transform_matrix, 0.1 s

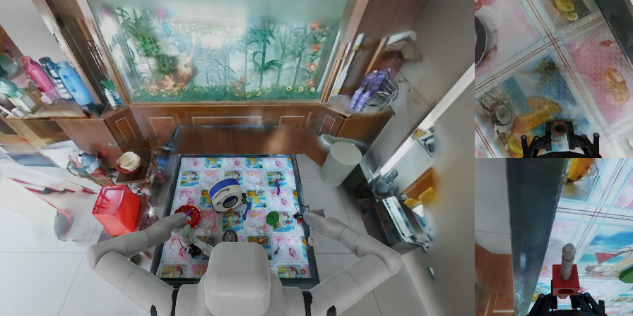R 485 -343 38, 46 12 -88, -20 98 3, 16. L 279 220 13, -12 -23 -96, -89 46 0, 20. Camera -72 14 1237, 64 0 -77, 2 -100 1
right matrix: -0.866 -0.205 0.455 0.485 -0.169 0.978 0.118 -0.343 -0.470 0.025 -0.882 0.038; gripper: 0.016
left matrix: -0.447 -0.886 -0.120 0.279 -0.855 0.463 -0.233 0.220 0.262 -0.001 -0.965 0.013; gripper: 0.020

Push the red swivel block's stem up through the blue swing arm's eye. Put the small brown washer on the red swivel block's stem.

right matrix: -0.921 -0.095 0.377 0.483 -0.038 0.987 0.154 -0.316 -0.387 0.128 -0.913 0.050; gripper: 0.000
left matrix: -0.447 -0.886 -0.122 0.279 -0.855 0.463 -0.232 0.220 0.262 0.000 -0.965 0.013; gripper: 0.000
